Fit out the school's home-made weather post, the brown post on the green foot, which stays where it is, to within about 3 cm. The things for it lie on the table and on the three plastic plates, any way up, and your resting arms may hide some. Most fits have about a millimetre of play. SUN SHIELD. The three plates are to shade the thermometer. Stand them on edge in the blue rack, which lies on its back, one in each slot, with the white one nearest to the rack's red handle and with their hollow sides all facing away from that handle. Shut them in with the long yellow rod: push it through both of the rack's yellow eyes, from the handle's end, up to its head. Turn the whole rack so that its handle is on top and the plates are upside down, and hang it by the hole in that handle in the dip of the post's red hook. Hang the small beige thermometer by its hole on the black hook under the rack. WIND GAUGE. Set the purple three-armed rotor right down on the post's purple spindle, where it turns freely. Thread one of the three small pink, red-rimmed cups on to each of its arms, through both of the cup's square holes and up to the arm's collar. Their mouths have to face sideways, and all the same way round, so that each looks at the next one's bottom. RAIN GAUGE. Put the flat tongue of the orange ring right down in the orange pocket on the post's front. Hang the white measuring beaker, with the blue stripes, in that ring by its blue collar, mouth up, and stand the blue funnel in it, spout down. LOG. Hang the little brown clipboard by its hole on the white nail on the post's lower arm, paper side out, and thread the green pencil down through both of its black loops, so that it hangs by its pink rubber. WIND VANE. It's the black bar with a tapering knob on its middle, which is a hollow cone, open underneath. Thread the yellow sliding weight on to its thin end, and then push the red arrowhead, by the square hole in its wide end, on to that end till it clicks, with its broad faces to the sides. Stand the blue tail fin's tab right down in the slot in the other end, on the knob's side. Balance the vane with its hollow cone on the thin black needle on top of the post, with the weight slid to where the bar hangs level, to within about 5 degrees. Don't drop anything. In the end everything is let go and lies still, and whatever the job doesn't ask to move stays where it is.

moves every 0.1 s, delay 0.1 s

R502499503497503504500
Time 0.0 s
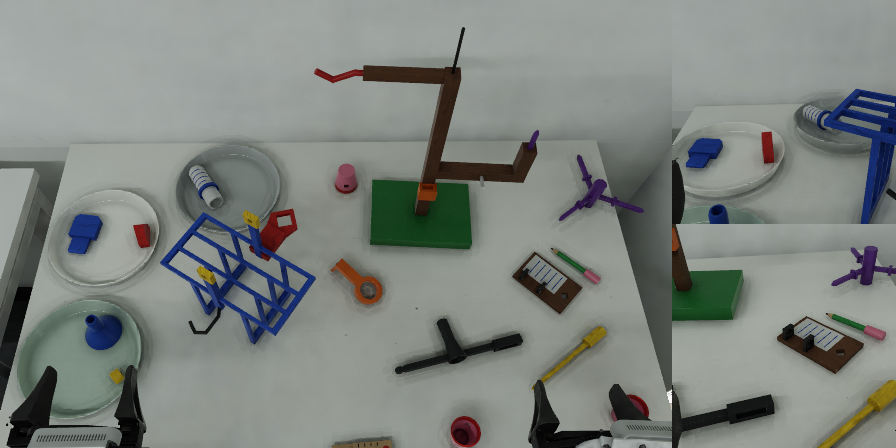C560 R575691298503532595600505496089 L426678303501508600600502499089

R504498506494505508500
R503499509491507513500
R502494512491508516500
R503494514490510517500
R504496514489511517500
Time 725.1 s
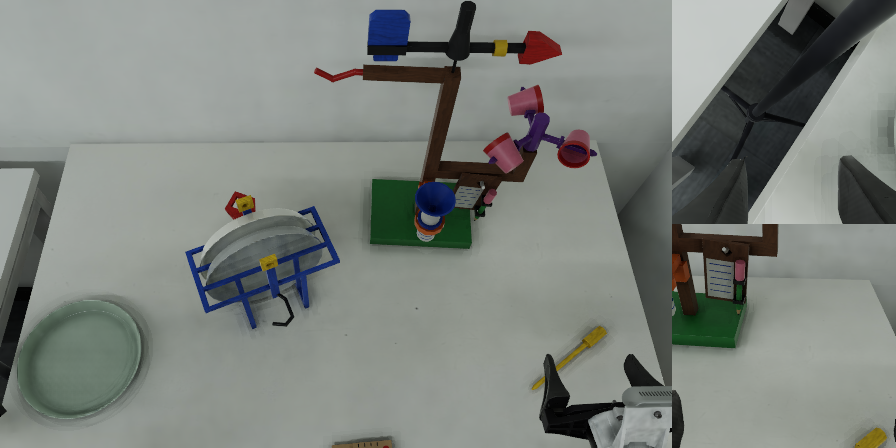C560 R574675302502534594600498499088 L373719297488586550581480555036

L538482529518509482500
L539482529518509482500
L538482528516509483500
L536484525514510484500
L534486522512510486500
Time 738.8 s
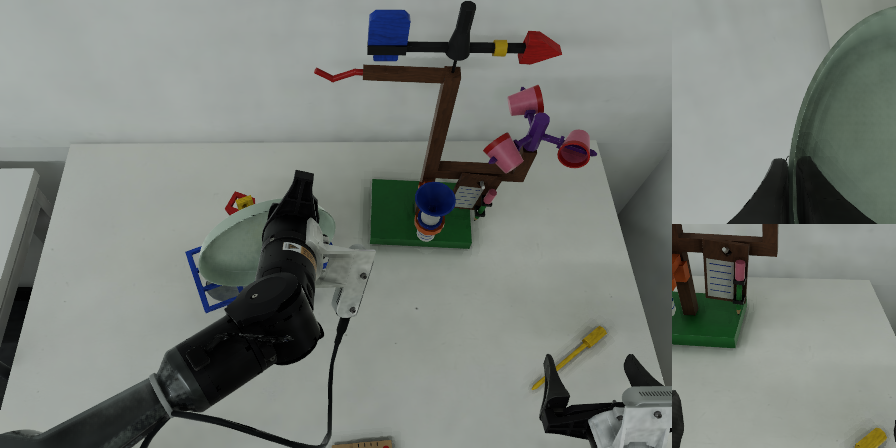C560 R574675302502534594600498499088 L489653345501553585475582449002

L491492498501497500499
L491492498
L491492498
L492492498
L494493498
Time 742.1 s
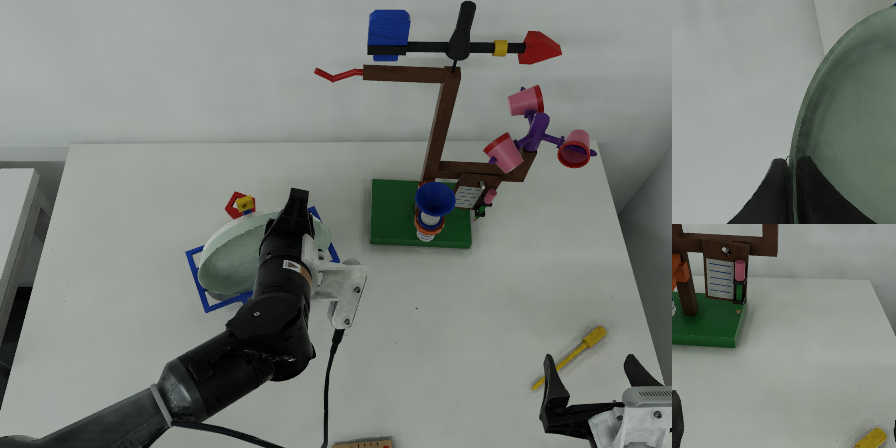C560 R574675302502534594600498499088 L487659345501551586475583450002

L502517500
L502517500498500502499
L502518500498500502499
L501518500498501502499
L501518499498501502499
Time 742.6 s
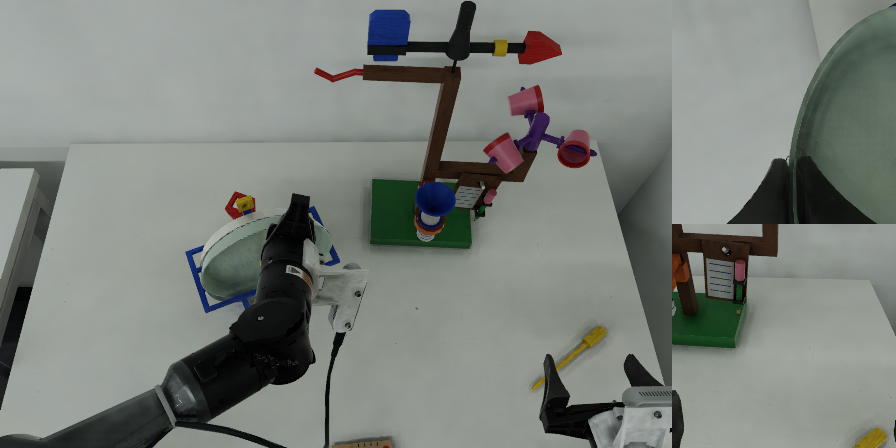C560 R574675302502534594600498499088 L487662345501551586475583450002

L501518500498500502499
L500518500
L500517500498499502499
L499518499498500502499
L499518499498500502499
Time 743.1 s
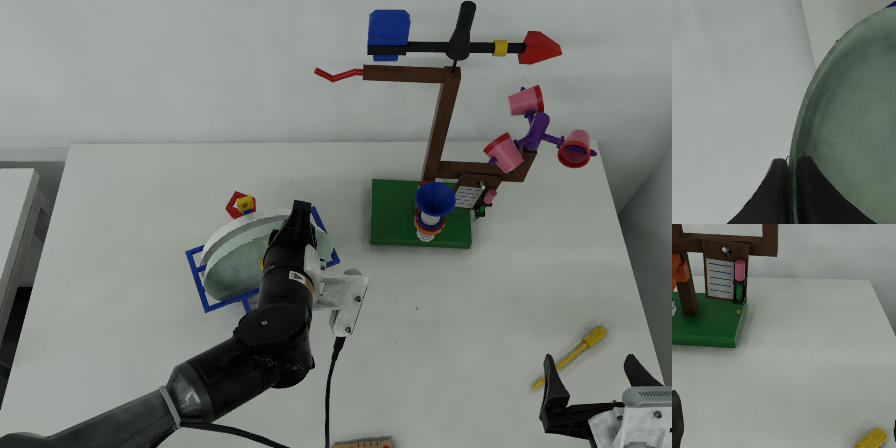C560 R574675302502534594600498499088 L487665345502551586475583450002

L499517499498500502499
L499517500498499502499
L499519500498499502499
L499519499498499502499
L498518499498499502499
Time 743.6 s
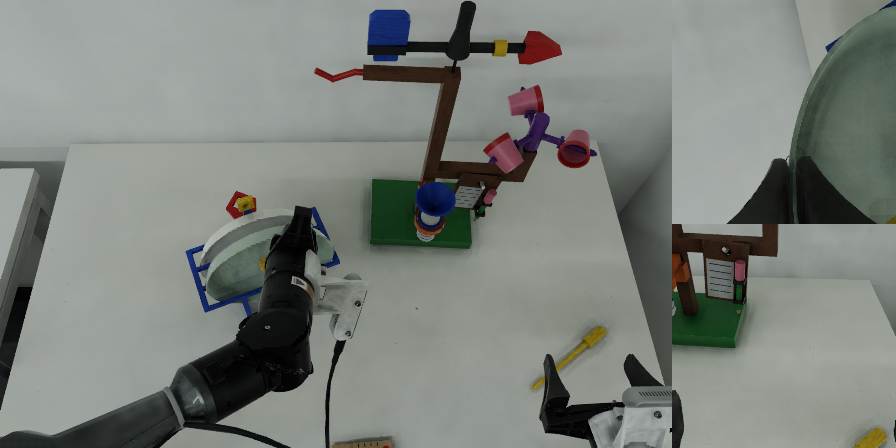C560 R574675302502534594600498499088 L488669345502551586475583451002

L498518499498499502499
L498517499498499502499
L498518499497499503499
L497519499497499503499
L497519499497499502499
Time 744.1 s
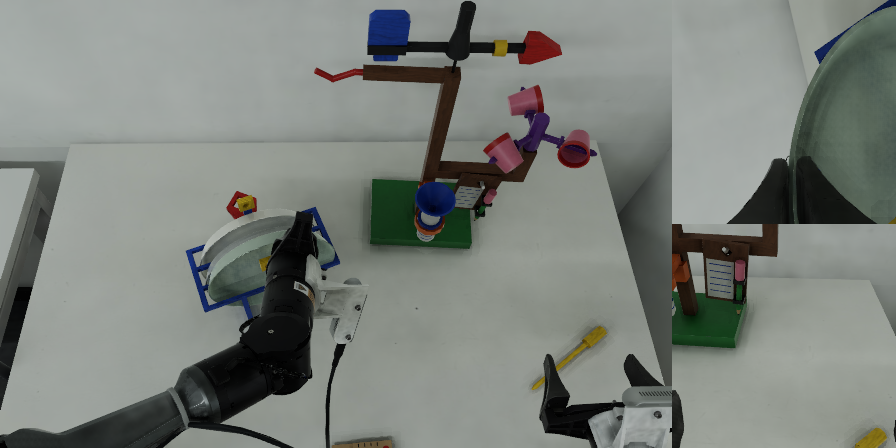C560 R574675302502534594600498499088 L488671345502551586475583451002

L497520499498499502499
L497520499498499502499
L498519499497498502499
L498519499497498502499
L497519499497498502499
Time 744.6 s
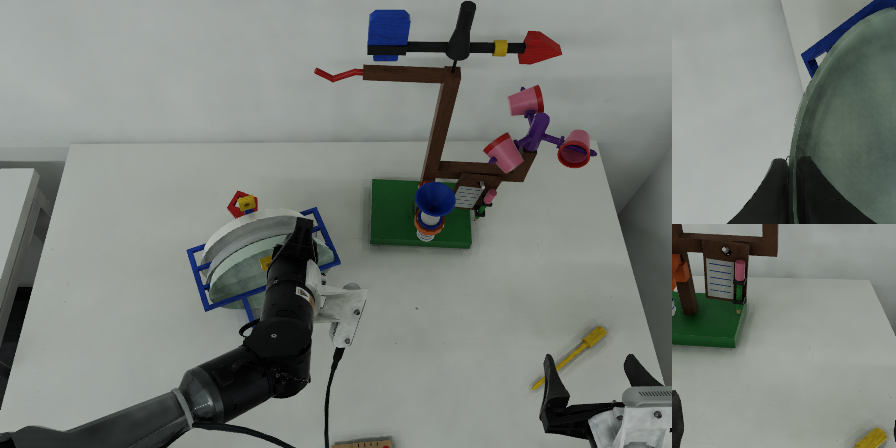C560 R574675302502534594600498499088 L488675345502552586474583451002

L497519498498499502499
L497519498
L497519499498499502499
L497518499498498502499
L497519499498498502499
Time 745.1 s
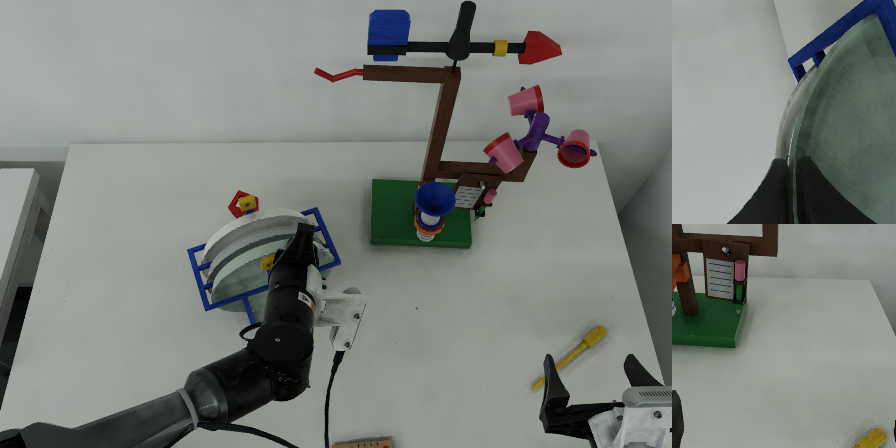C560 R574675302502534594600498499088 L488678345503551586474583451002

L496519499498497502499
L495515500498497502499
L495510500499497502499
L495507499499497502499
L495507499499497502499
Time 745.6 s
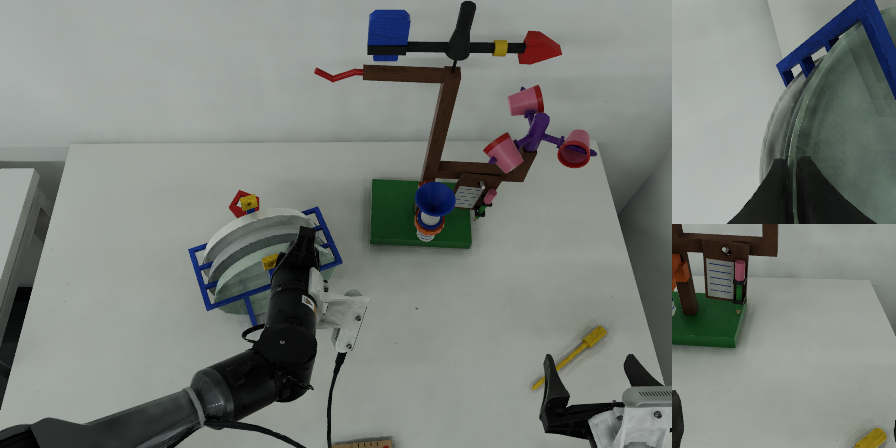C560 R574675302502534594600498499088 L488680345503552586475583451002

L495507499499497502499
L494507499499497502499
L494507499499498502499
L494507499499498502499
L495507499499498502499
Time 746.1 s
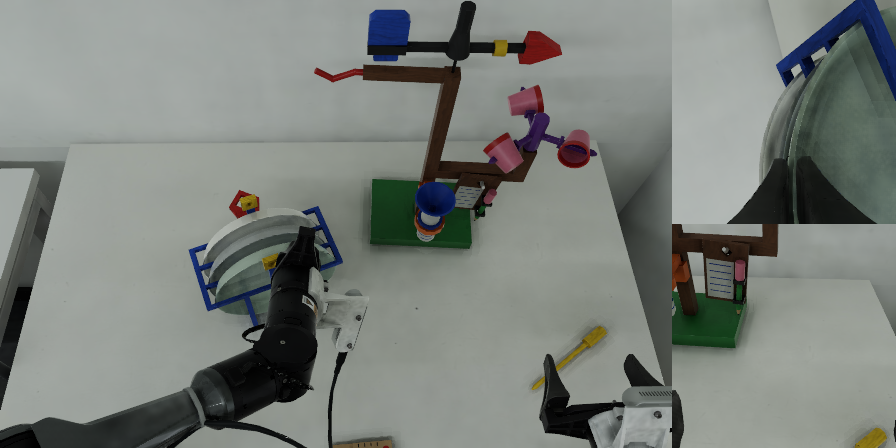C560 R574675302502534594600498499088 L488681345503551586475583451002

L495505499499498502499
L495503500
L496502500
L497501500
L498500500
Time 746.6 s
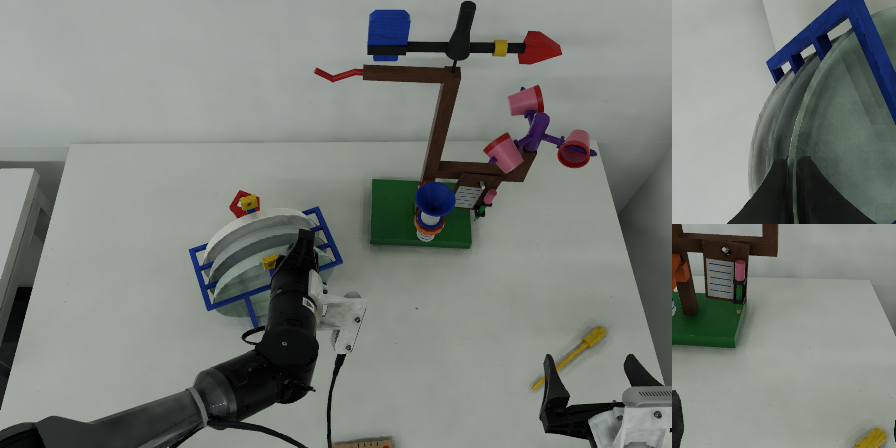C560 R574675302502534594600498499088 L488682345501552585475583450002

hold
hold
hold
hold
L499500500499500500514
L500500500500500500512
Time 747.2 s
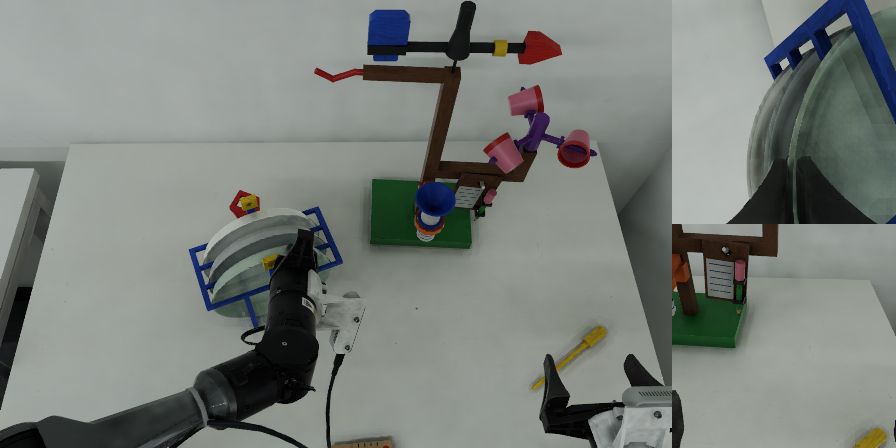C560 R574675302502534594600498499088 L487682345500552585474582450004

L500500500500500500508
hold
hold
hold
L497491491500499499500
L495482481500498498500
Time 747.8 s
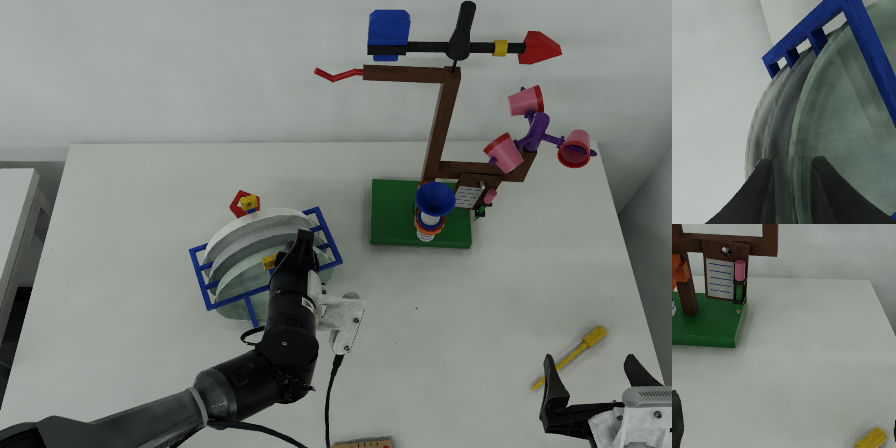C560 R574675302502534594600498499088 L487682344500552585474582449014

L496483479
L499490483
L501498488
L503500489499502502500
L503500490499502502500
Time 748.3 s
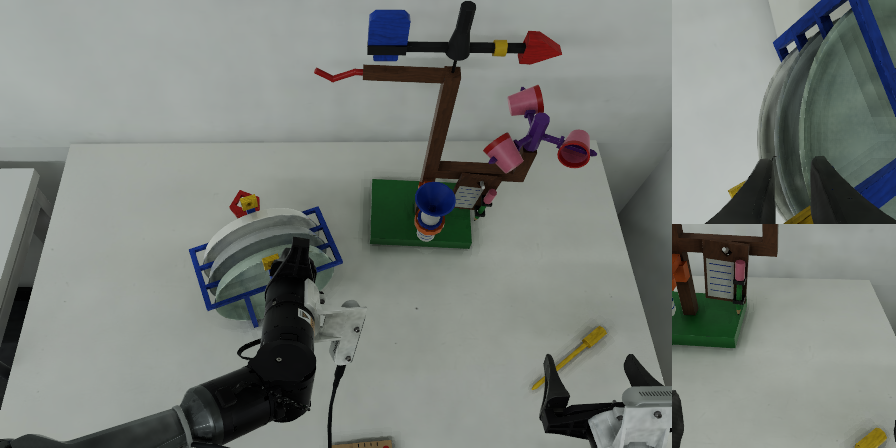C560 R574675302502534594600498499088 L486677339499552585477583449014

L502500491
L501500494
L501501497
L501501498
L501501498
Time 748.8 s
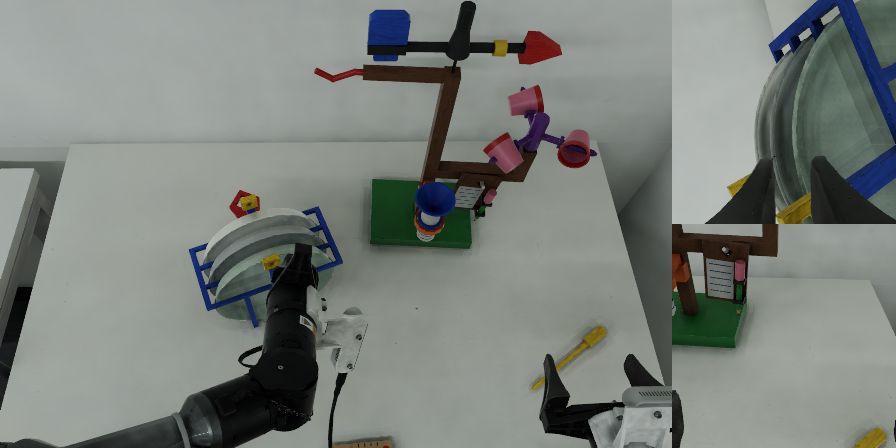C560 R574675302502534594600498499088 L487676337499552585476583449014

L501501498
hold
hold
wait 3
R499502503496501503500 L494493497499500494500
R499505506492501506500 L487486495498500488500
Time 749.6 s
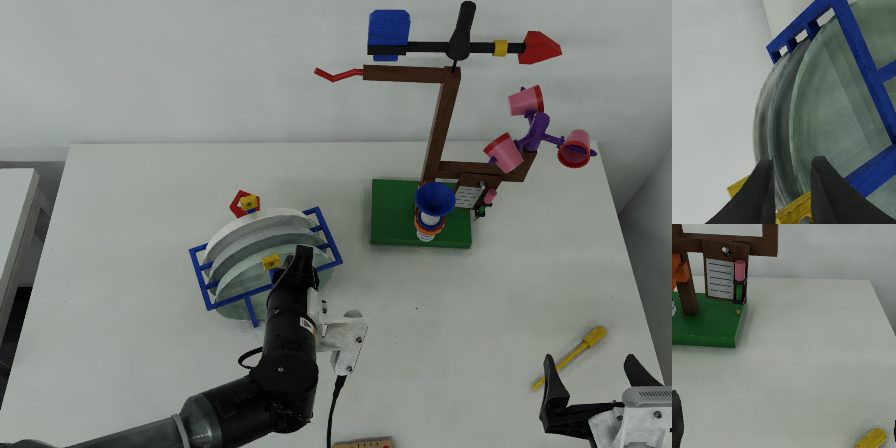C560 R574675302502534594600498499088 L487676336500553585475582449014

R500509507489503508500 L482484490496498481500
R503512507488506509500 L479486488495497478500
R504514507488507509494 L479493487493495477513
R503513508488506509494 L480497487492495477513
R502516507486507509489 L482501487492495477517
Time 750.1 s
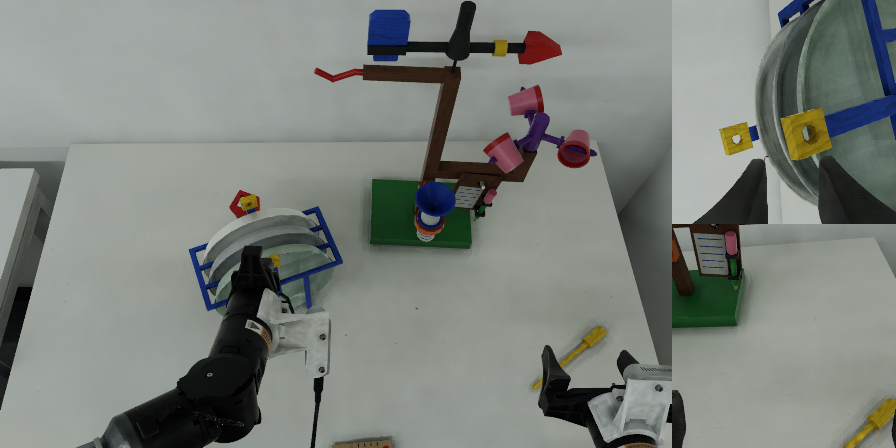C560 R575679305502547588599508493084 L477670331507556582498583444023

R503520505484507508492 L483503487492494476511
R504521504484508507489 L484504487492494476516
R505521504485509506492 L485504488492493476512
R505519504486509506488 L486504488494493476517
R506519504486509505492 L488504489495493476512
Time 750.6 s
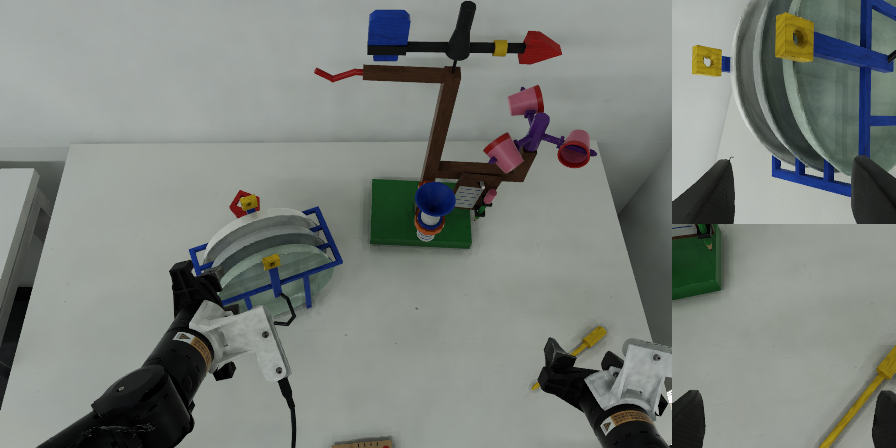C560 R576686308504563577596518480067 L464670325513562577529572437050

R507519503486509505489 L489504490496492476516
R507519503486510505492 L490503491497491475511
R508519502486510504488 L490502492498491475517
R509520501486511503491 L490501492499491475512
R509520501485511503490 L490500493501490475515
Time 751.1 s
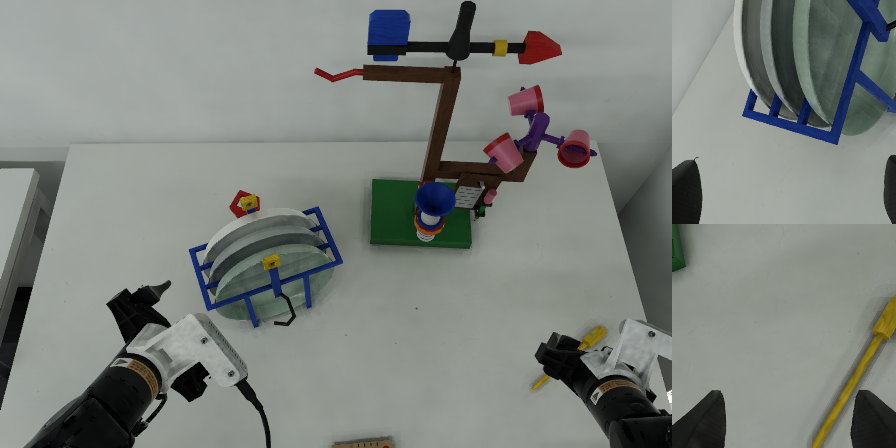C560 R578693311507576565590523463050 L453673319516562576557557441077

R509520500485512502494 L490499494503490476510
R509520499486512502495 L490498495504489476505
R509521498486512501500 L489496496505488476500
R510521498486512500500 L489495497507487477500
R510520498486512500500 L489494498508487477500
